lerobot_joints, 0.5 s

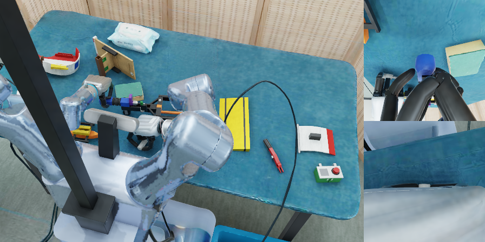R joints 91 -119 -52 -60 -59 77 -339, 251 28 6, -47 15 -87, 22 97 5, 15, tips -5 100 108, -24 112 138, -25 80 84, -39 82 69, -57 80 62. L joints -24 -111 -36 -109 27 83 92, 366 181 69, 8 -49 -87, 99 17 0, 30, tips 27 93 115, 56 117 140, 46 80 85, 53 84 62, 67 80 48. Camera -353 -277 1058, 57 15 -80, 27 -96 1
{"right_j1.pos": 90.9, "right_j2.pos": -119.4, "right_j3.pos": -52.2, "right_j4.pos": -59.6, "right_j5.pos": -59.2, "right_j6.pos": 77.3, "right_j7.pos": -339.1, "right_grip.pos": 14, "right_thumb_x.pos": -5.3, "right_thumb_y.pos": 99.8, "right_thumb_z.pos": 108.1, "right_index_x.pos": -24.1, "right_index_y.pos": 111.9, "right_index_z.pos": 137.6, "right_middle_x.pos": -24.6, "right_middle_y.pos": 80.5, "right_middle_z.pos": 83.6, "right_ring_x.pos": -39.2, "right_ring_y.pos": 82.0, "right_ring_z.pos": 69.1, "right_little_x.pos": -56.7, "right_little_y.pos": 80.0, "right_little_z.pos": 61.6, "left_j1.pos": -24.2, "left_j2.pos": -110.8, "left_j3.pos": -36.2, "left_j4.pos": -108.8, "left_j5.pos": 26.8, "left_j6.pos": 83.2, "left_j7.pos": 92.3, "left_grip.pos": 29, "left_thumb_x.pos": 26.6, "left_thumb_y.pos": 92.9, "left_thumb_z.pos": 115.0, "left_index_x.pos": 55.9, "left_index_y.pos": 117.0, "left_index_z.pos": 140.1, "left_middle_x.pos": 46.2, "left_middle_y.pos": 79.9, "left_middle_z.pos": 84.7, "left_ring_x.pos": 53.1, "left_ring_y.pos": 84.2, "left_ring_z.pos": 61.8, "left_little_x.pos": 66.8, "left_little_y.pos": 80.2, "left_little_z.pos": 48.3}

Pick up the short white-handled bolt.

{"right_j1.pos": 89.5, "right_j2.pos": -117.9, "right_j3.pos": -49.0, "right_j4.pos": -59.7, "right_j5.pos": -62.4, "right_j6.pos": 75.2, "right_j7.pos": -340.3, "right_grip.pos": 0, "right_thumb_x.pos": -5.4, "right_thumb_y.pos": 99.8, "right_thumb_z.pos": 108.2, "right_index_x.pos": -24.0, "right_index_y.pos": 111.8, "right_index_z.pos": 137.6, "right_middle_x.pos": -24.6, "right_middle_y.pos": 80.5, "right_middle_z.pos": 83.6, "right_ring_x.pos": -39.2, "right_ring_y.pos": 82.0, "right_ring_z.pos": 69.1, "right_little_x.pos": -56.7, "right_little_y.pos": 80.0, "right_little_z.pos": 61.6, "left_j1.pos": -23.8, "left_j2.pos": -103.6, "left_j3.pos": -35.6, "left_j4.pos": -121.0, "left_j5.pos": 27.5, "left_j6.pos": 85.7, "left_j7.pos": 97.7, "left_grip.pos": 36, "left_thumb_x.pos": 26.3, "left_thumb_y.pos": 93.3, "left_thumb_z.pos": 114.4, "left_index_x.pos": 55.9, "left_index_y.pos": 117.0, "left_index_z.pos": 140.1, "left_middle_x.pos": 46.2, "left_middle_y.pos": 79.9, "left_middle_z.pos": 84.7, "left_ring_x.pos": 53.1, "left_ring_y.pos": 84.2, "left_ring_z.pos": 61.8, "left_little_x.pos": 66.8, "left_little_y.pos": 80.2, "left_little_z.pos": 48.3}
